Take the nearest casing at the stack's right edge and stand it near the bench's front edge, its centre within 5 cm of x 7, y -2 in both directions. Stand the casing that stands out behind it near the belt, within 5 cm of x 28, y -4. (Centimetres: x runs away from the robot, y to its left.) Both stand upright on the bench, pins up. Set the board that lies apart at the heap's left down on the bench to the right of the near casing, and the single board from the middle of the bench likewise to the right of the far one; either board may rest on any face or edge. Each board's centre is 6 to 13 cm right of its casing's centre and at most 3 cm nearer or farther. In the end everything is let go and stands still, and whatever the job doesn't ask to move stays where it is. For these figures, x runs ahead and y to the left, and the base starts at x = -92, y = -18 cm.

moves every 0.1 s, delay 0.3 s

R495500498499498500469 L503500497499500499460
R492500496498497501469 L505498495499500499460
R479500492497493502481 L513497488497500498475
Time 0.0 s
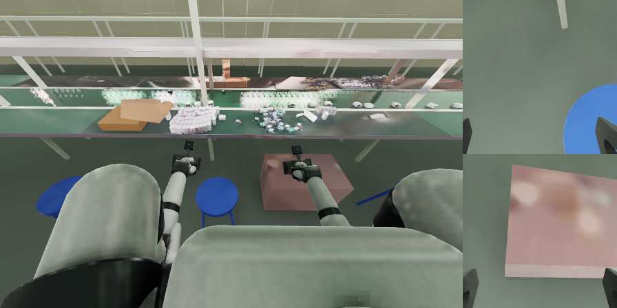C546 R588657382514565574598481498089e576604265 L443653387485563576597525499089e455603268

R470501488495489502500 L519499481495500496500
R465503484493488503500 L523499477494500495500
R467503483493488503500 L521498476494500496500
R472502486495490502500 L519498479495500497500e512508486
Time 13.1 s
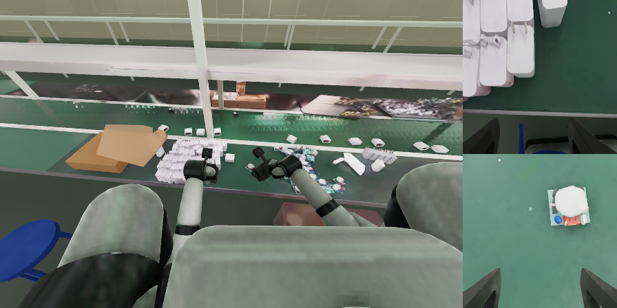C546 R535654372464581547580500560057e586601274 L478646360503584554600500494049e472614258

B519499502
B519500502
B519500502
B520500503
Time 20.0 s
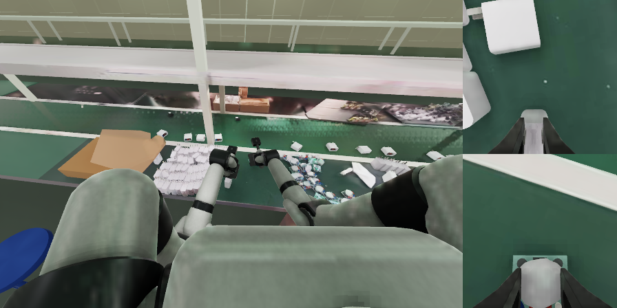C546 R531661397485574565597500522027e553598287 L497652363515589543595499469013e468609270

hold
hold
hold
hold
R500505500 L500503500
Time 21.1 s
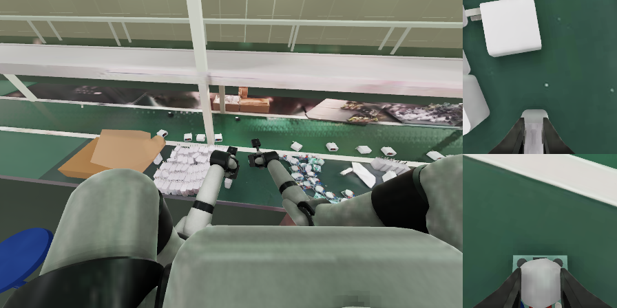C546 R531664397485574565597500523027e552597288 L497655364514589544595500469013e468609270

R500503498500500500524 L500504498500501500522
R500503498500500500524 L500503498500501500522
R500503498499500500521 L500502498499500499518
R501503498 L500502497
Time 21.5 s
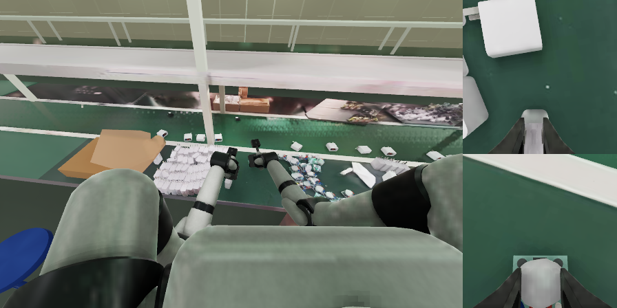C546 R531665398485574566597500523028e552597288 L498656365514589544595500469015e468609269

R501503498 L500502497
R500502499 L500502497
R500502498 L500502497
L500502497
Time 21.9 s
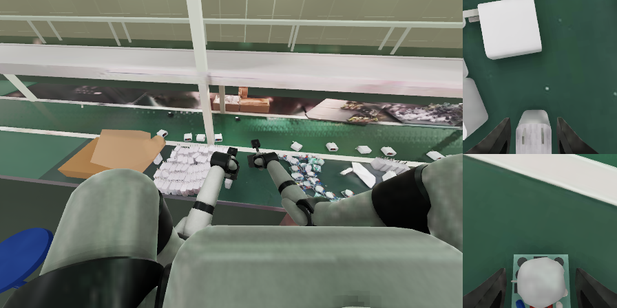C546 R531665397484574566597500523049e552597288 L498656365514588544595500469033e468609269

L501503497
R501502498 L501502498
R500502498
hold
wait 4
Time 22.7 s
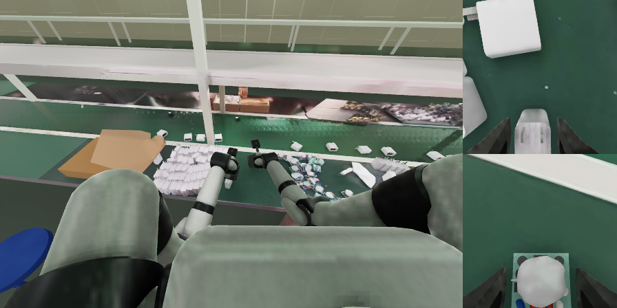C546 R531666397485574565597500523049e552597288 L498656364515589544595500469033e468609269

R500494499 L500497499
R500488499 L500492498
R504477496 L498480499
R506470491500499499500 L497472500
R519481485498495498500 L493479503502496500509
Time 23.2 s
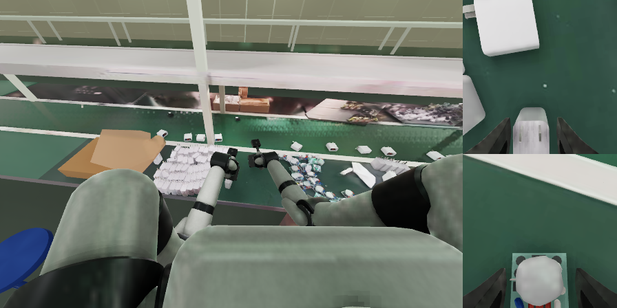C546 R532663398485574566597501522049e553598287 L498655364515589543595499469033e468609269

R529496479496492497500 L488488507504492501509
R532506476494491497500 L488495506504491501505
R530507475494491497500 L489497505504491500500
R529501477495491498500 L486495508505489500500
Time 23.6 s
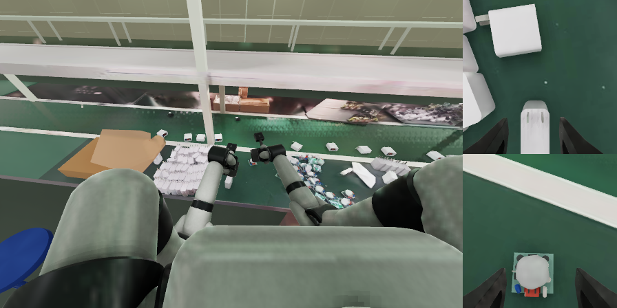C546 R537653394481575564596500528049e561600283 L495648364513588545596499473041e469609269

R530501477495491497500 L484495508505489500500
R532503476495491497500 L486496507504489500500
R530503475495490497500 L484496507504489501500e523501496
R529502477495491497500 L486496508504490501500e524500497
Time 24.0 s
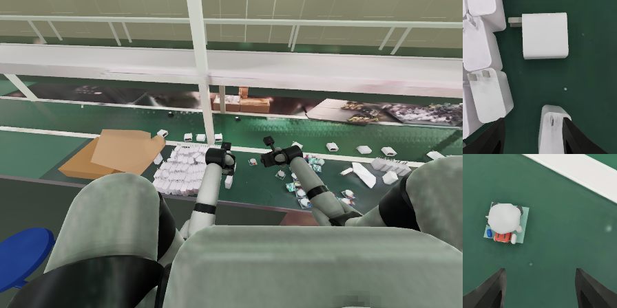C546 R549653385477580556592499540049e575599277 L491647366509586550599499485041e474610267

R518503484496495498500 L495497505503494498500
R514503487497496499500 L496497504503496499500
R511501487498495500500 L494497504503496500500
R510502491498497499500e511495494 L494497503502496500500e505499500
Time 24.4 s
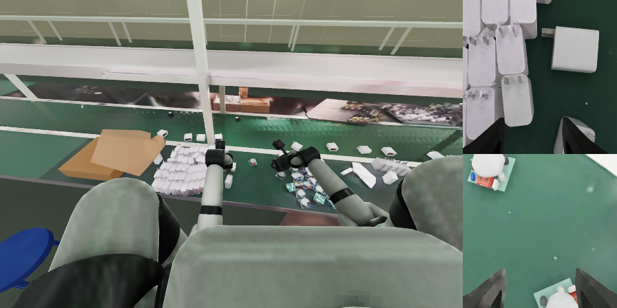C546 R560653377474584548586498550049e587595273 L486646368501584554600500497041e481611265

R508502492498497500500 L494497503501496500500
R503501495e505498497 L495497503501497501500e501500501
R507500495500498500500 L494497503502497501500
R505500495500497500500 L495497503502497500500
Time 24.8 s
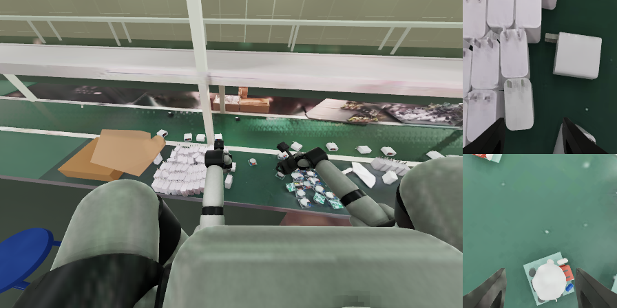C546 R563654373472585545584499554049e591593271 L485646369501583555600499500041e482611265

R505501496e506496498 L495498502e500500501
R506500496 L497499502
R503499498499499500500 L497498503
R504500497 L495498503501498501500
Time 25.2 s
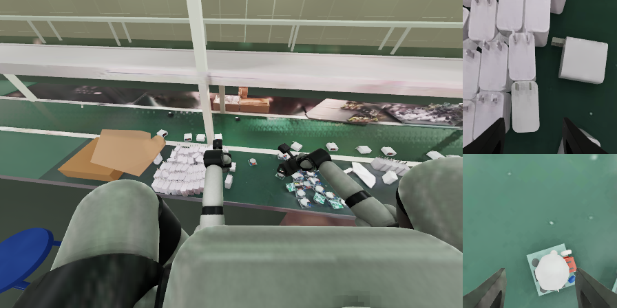C546 R565654371471586543582499557049e593592270 L484646369499583556600499503041e482611265

R502500498e502499499 L496499502e500500500
R504500497500498500500 L496499502501498501500
R504499496 L495499502501497501500
R506499496499498500500 L495499502501497501500
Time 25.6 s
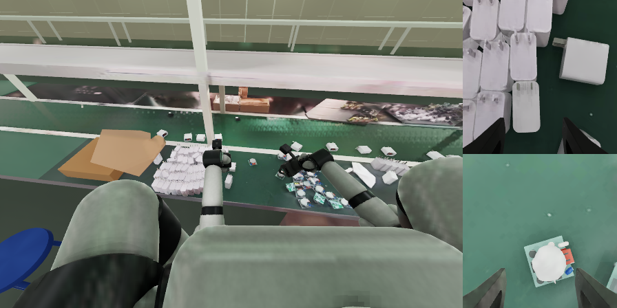C546 R566654370471586542582500557049e595591269 L483646369499583556600499504041e482611265

R503500497 L497498502
L497499502
L497499501
L497499501
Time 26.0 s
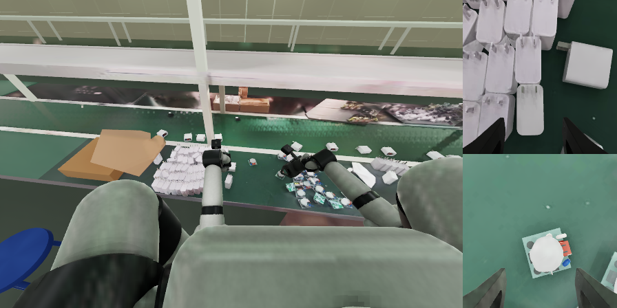C546 R568654369470587540581500559049e596590269 L483645370498582557600499506041e483610265

L498499501
L498499501
L498499501
L498499501
L498499501
L498499501
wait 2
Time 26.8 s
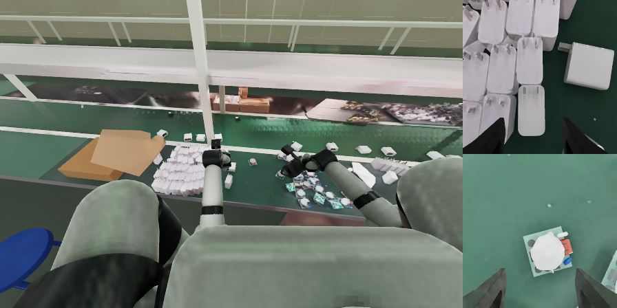C546 R568654369470587540580501559049e596590269 L482645370497582557600499506041e483610265

R498508506 L498506509504500501492
R497515511 L496511518507500501492
R497521512 L496519518508500501495
R493523510500501500500 L497521518508500501500
R495518506 L499517511504501500500
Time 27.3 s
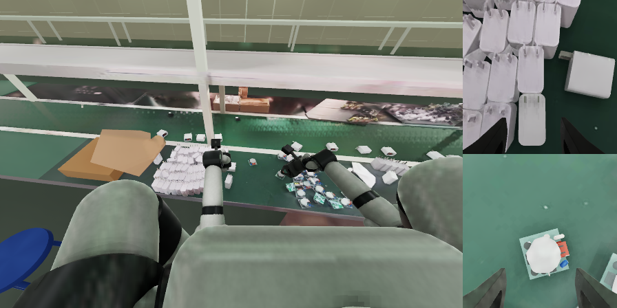C546 R569657371471587541581500559049e595590270 L482647374496579562600499507033e483610265

R496512503 L500513504
R499507503 L500505503
R501506502 L501503503
R500504501 L500504501
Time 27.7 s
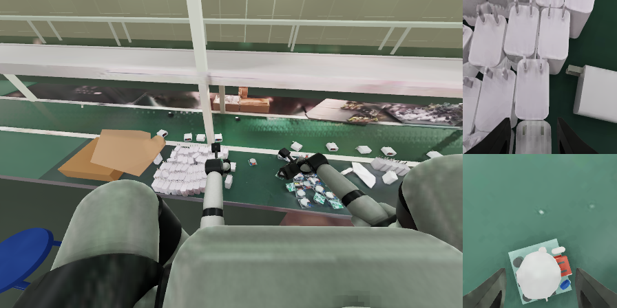C546 R567664373470586540581501558049e591592273 L481655378495575566600499508033e482611265

R500503501 L500503501
R500502501501500499460 L500501501501501500467
R501502501501500499460 L501500501501501500467
R500502501501500499464 L501500501500501500481
